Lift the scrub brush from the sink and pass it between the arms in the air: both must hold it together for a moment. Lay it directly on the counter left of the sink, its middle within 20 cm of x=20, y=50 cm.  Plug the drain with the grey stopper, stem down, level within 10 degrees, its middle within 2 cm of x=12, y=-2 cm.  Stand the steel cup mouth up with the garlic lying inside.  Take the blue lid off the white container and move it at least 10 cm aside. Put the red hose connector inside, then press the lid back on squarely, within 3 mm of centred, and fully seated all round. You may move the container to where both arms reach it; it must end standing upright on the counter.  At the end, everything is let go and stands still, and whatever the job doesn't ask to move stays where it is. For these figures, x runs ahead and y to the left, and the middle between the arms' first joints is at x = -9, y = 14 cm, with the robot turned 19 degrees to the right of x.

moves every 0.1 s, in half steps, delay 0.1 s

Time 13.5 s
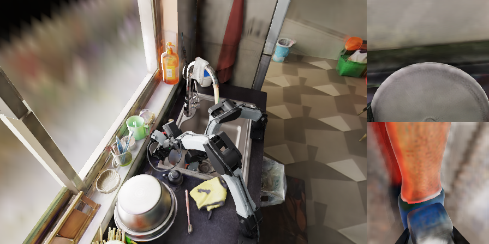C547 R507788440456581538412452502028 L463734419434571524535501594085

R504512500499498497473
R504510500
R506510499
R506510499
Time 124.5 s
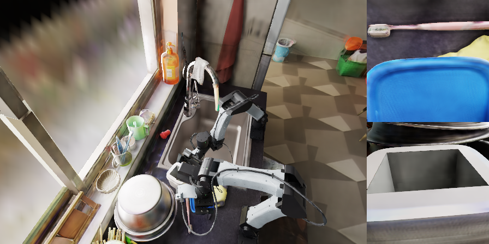C547 R498730380439514422422502562089 L517715338496600502489498599096

R494474506 L499552431496462510490
R494474506 L496552431495462511490
R494474506 L497550434494464510490
R493476503498502506490 L497552434494466510490
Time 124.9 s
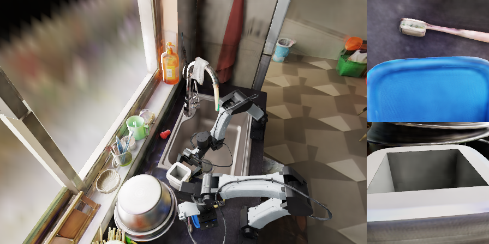C547 R498730380438515423422502562089 L519724328496600500469499595096

R494476501497500508490 L496552436494466510490
R494476498497500508490 L495548440494470510490
R494478498497500508490 L495546452494478510490
R497480498497500508490 L493544462495484508490
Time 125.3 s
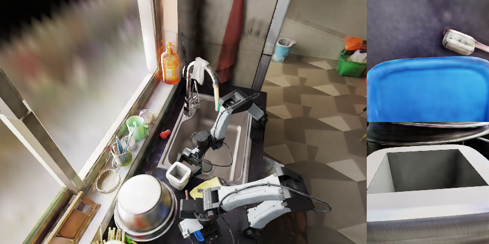C547 R498729381438516423422502563089 L519732320495600499454499589096

R497482498497500508490 L495542471494486506490
R497482498497500508490 L496536476494490506490
R497482498496500507490 L497530482494494506490
R497482498497500505490 L499526483495494504490
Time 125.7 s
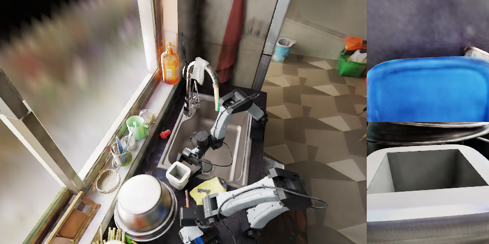C547 R497730381438516423422502563089 L518738317493600498450498587096

R498482496497500505490 L500526486493496503490
R498482496497498505490 L501526487494496501490
R498482496497498505490 L510530488496496500490
R498484496497498505490 L516534489495496497490
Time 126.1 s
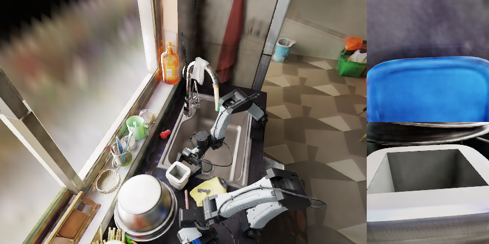C547 R497730381438516423423502563089 L516739317489599498450496586096

R499484494497498505490 L522530488494496494490
R499484494497498505490 L526530488495498492490
R499484494497498505490 L531530489495498490490
R499484494497498505490 L532528487495496490514
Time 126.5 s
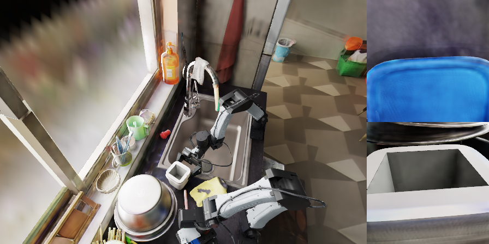C547 R497730381438516423423502563089 L514739317487599498450495586096

R499484494497498505490 L534528488493496488500
R499484494497498505490 L534528488494496487500
R499486494497498505490 L524518489494498491500
R499486494497498505490 L509506489
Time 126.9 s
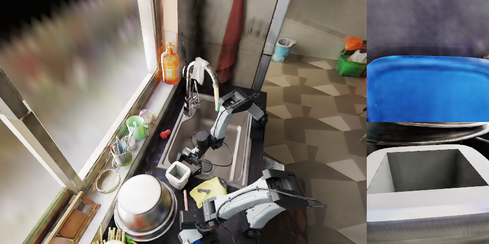C547 R497730381438516423423502563089 L517742316492600497449498586098

R499486494 L507504493
R498486496 L507504497
R498486496 L507504500
R499488497 L506504502
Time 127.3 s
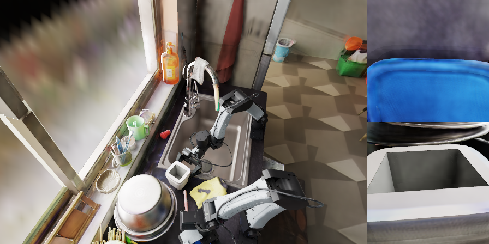C547 R497729381438515423423502563089 L518742315492600495449500586098

R499490497 L506504502
R501492498 L506504502
R501490498 L506504502
R501492498 L506504502
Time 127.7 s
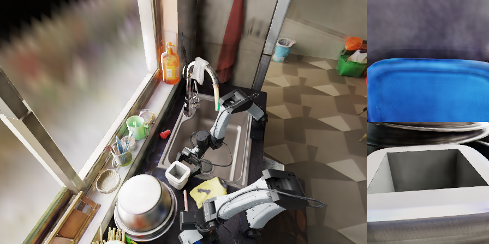C547 R497728381437514423423501563089 L518742315492600495449500586098

R501496498 L506504502
L506504502
L506504502
L503474507502502501500
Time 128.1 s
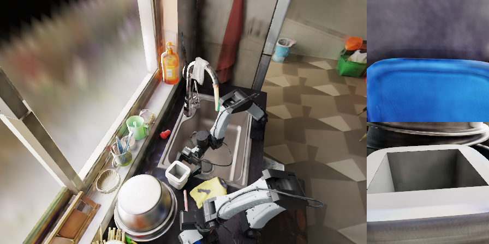C547 R497728381438513423422501563089 L518742315492600495449500586098

L501446513501502503500
L491424532501508510500
L476410549503514518500
L476418556503516518500
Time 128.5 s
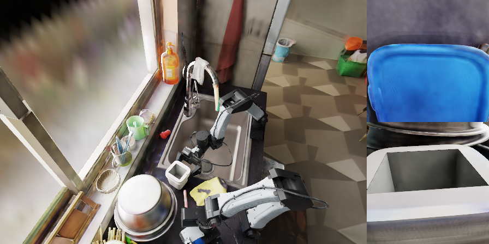C547 R497728381438513423422501563089 L517734320486599496454497589098

L479426560503514518500
L478428564503514518500
L473424568503516521500
L475436550503510521500
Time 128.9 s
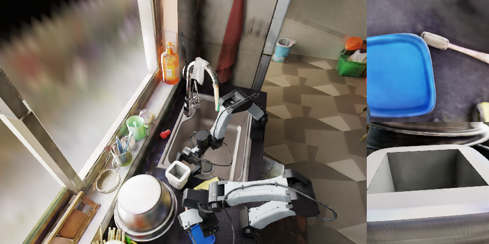C547 R497728381438513423422501563089 L515726328481598498463494593098

L474434552503510521500
L475432555503512521500
L468420569504516527500
L470432554504512524500
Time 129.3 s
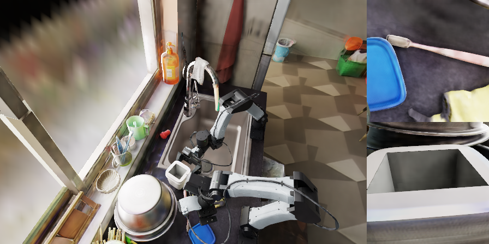C547 R497728381438513423422501563089 L512719337473596501471491595098

L472436556503512521476
L469436561503514521476
L463430576505520522487
L468444558504514519500
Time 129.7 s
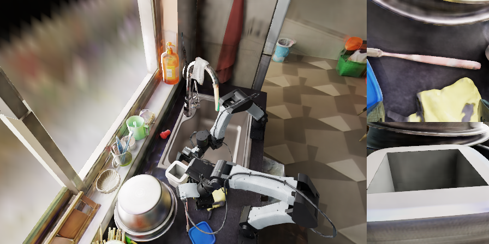C547 R497728381438513423422501563089 L509712346465594504481488597074

L466452561504516517500
L460454570505520515500
L450448589506528516500
L457452572506522516500
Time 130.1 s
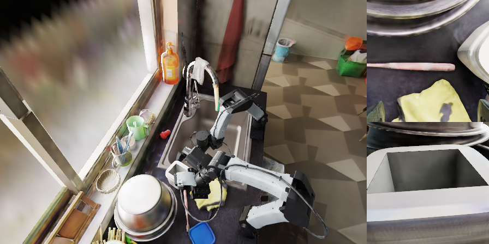C547 R497728381438513423422501563089 L505708356463593508491489599074

L457454575506526516500
L457456582508530514500
L449454598508534514500
L458458585509530513500
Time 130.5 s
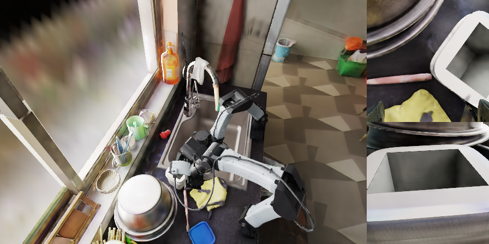C547 R497728381438513423422501563089 L500706364462592511502489599074

L461458587509532513500
L461456591510534511500
L457454605510538511500
L465460589510532511500
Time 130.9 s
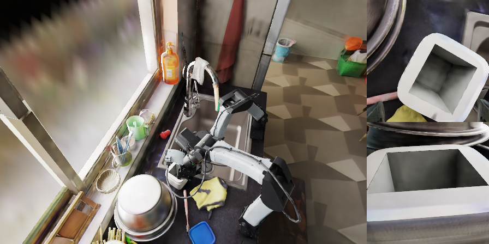C547 R497728381438513423422501563089 L493703376462591516517489598074

L469462589510532511500
L469462594510534511500
L462458608510538511500
L472464589509532508500
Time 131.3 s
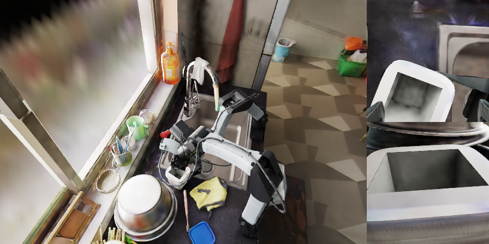C547 R497728381438513423422501563089 L488701387462590522529489595074

L479474589508532510500
L484484592508532510500
L482488607509534513500
L484500615509530515500
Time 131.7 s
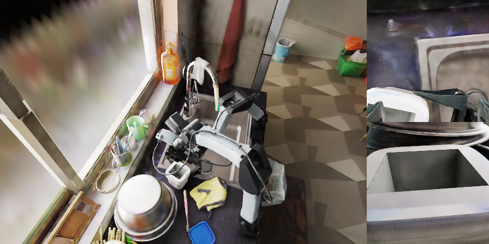C547 R497728381438513423422501563089 L485703398464590525541491591074

L485506614511528516500
L486508615512524519500
L484494592513518517500
L482494591513516520500
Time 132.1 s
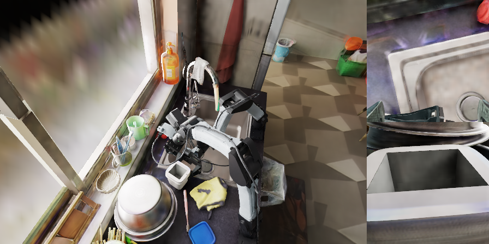C547 R497728381438513423422501563089 L486710409464589528550492586074

L480496594514516523500
L482504607513518525500
L485500595512516522500
L485500595512516522500
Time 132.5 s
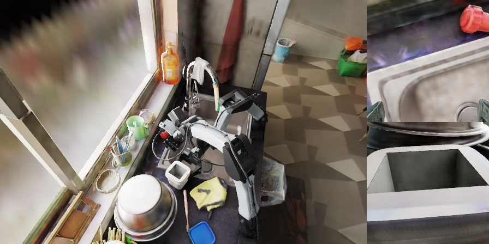C547 R497728381438513423422501563089 L485716419462587531556495583074

L481496597514516523500
L479496603514516523500
L485498595513516520500
L488494585512514519500
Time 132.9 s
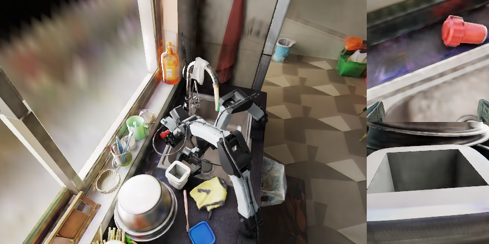C547 R497728381438513423422501563089 L484722429459584534561498579074

L487486572513512517500
L486480570513510517500
L490478565512510515500
L491480558512510515500
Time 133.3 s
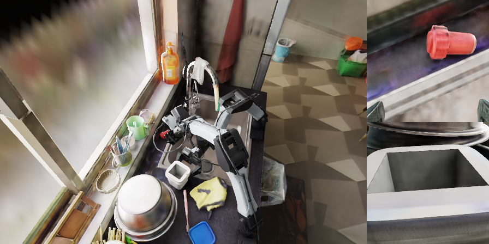C547 R497728381438513423422501563089 L483724435457582536564499577074

L494480553511510512500
L494480551511508512500
L496482552510508511500
L494482553510508511500
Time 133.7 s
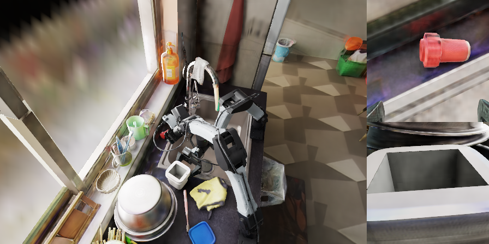C547 R497728381438513423422501563089 L483725437456582537565500576074

L496478547510508511500
L496476543511508509500
L496472536511506509500
L496472536511506509500
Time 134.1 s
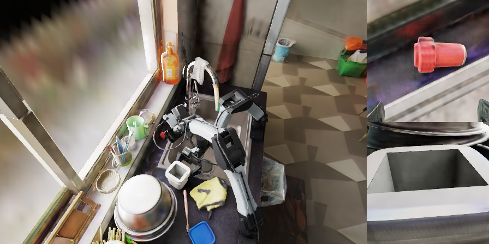C547 R497728381438513423422501563089 L483726439456581538566501575074

L496474536511506509500
L497474534511506509500
L498476529510504506500
L499484521507504504500
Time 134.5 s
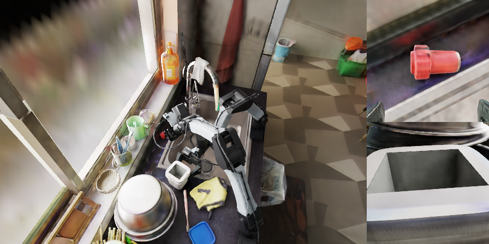C547 R497728381438513423422501563089 L482723442454578542567500574074

L498492511
hold
L501506498
L501504498
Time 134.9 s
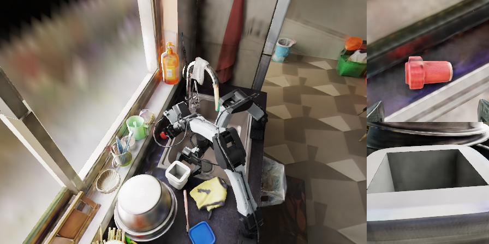C547 R497728381438513423422501563089 L482722443453577543568500574074

hold
hold
L490520508499494497500
L477536518499490497500
L470550521499488497500
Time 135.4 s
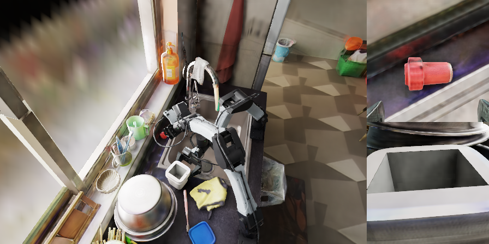C547 R497728381438513423422501563089 L480725446453577543567500574074

L470556514497486498500
L481536504498488499500
L480522506500490500500
L481516504502492501500
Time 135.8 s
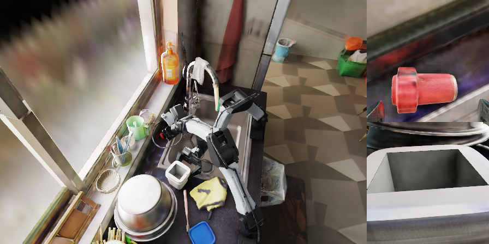C547 R497728381438513423422501563089 L478733449453579541565500576074

L480514506501494503500
L480520502499494502500
L481520500499494502500
L481516500502494501500
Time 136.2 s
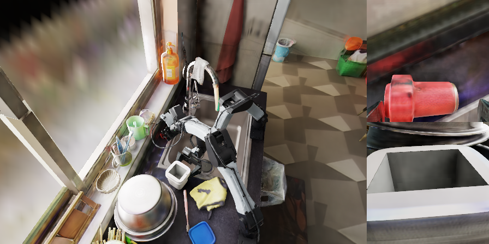C547 R497728381438513423422501563089 L477736450453579540565500576074

L482508498502494501500
L481506497502494501500
L479504499501494503500
L478508498502494501500
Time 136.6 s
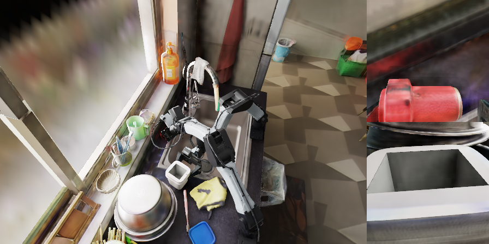C547 R497728381438513423422501563089 L476737451453578541565500576074

L478510498502494501500
L482508495500494500500
L484504492
L488500492500494500460
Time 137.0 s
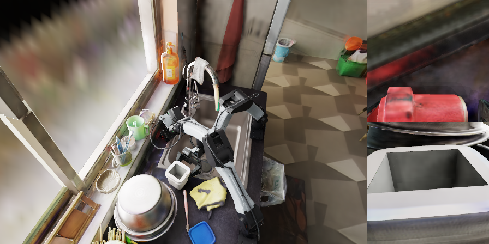C547 R497728381438513423422501563089 L475739452453578541565500576066

L489498491500494500460
L489498491500494500460
L489500491500494500460
L489500491499496502460
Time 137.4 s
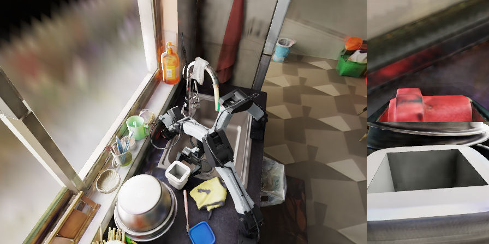C547 R497728381438513423422501563089 L474739452452578540564499577058

L491498492
L496498495
hold
hold
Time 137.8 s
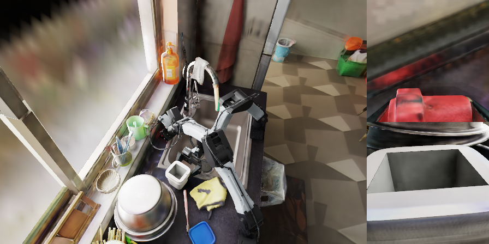C547 R497728381438513423422501563089 L473739451451578539563500578058

L508474495
L515446491
L521420478498504499490
L529394466496506500490
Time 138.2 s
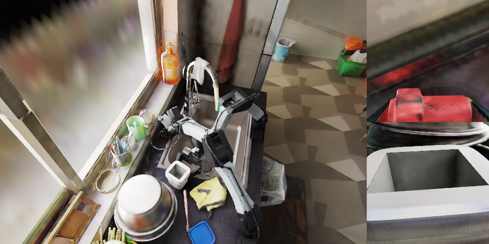C547 R497728381438513423422501563089 L474737449452579538563501578058

L533370445493516500490
L537364427487526501490
L541372403479538499490
L541384386472544496490
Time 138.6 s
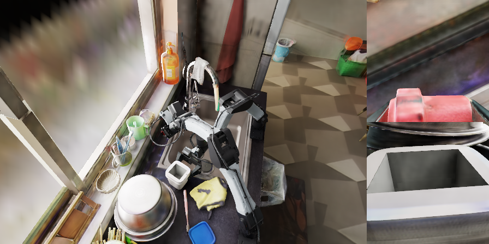C547 R497728381438513423422501563089 L477721441454580537568505573058

L547396378468550494490
L556404375465554492490
L563408374463556491490
L566408374463558491490
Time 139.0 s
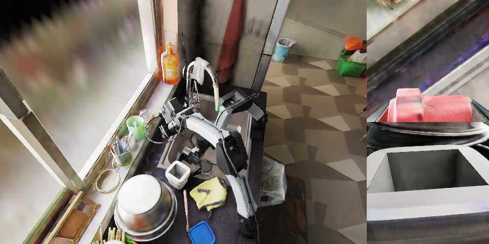C547 R497728381438513423422501563089 L480703420462587532582516555058

L566420385466554490490
L561426397472550492490
L559432407475546494490
L551450435484534495490
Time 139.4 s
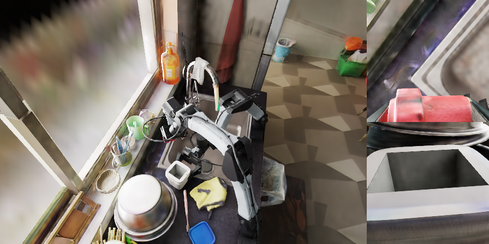C547 R497728381438513423422501563089 L485695405470592524591521535058

L551462435486534496490
L553472427486536496490
L556478415483536496490
L560488410482538498490
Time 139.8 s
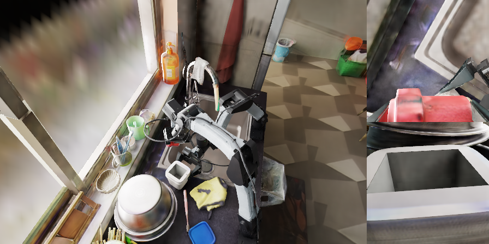C547 R497728381438513423422501563089 L489693396472594520595523523058

L560500413482538498490
L560510413482538498490
L545506436488530500490
L543506437487530501490
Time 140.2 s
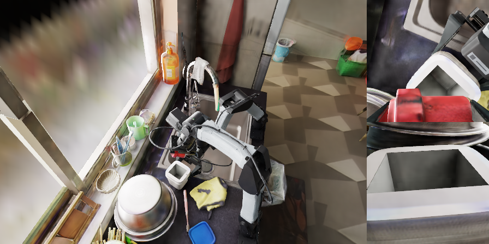C547 R497728381438513423422501563089 L495694383476596515597523507058

L542510434486532503490
L549516420485534502490
L537506438491528504490
L536504440490530505490
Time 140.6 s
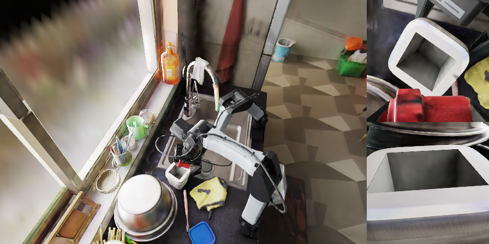C547 R497728381438513423422501563089 L501698371477597510597524492058

L537510438490532505490
L547520423485534502490
L537512438489528502490
L532518442488532504490
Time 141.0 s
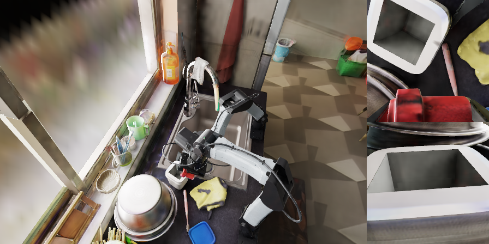C547 R497728381438513423422501563089 L505700362476597506595524480058

L531530439485534502490
L535540434483536501490
L525550438481538500490
L516558449483540501490
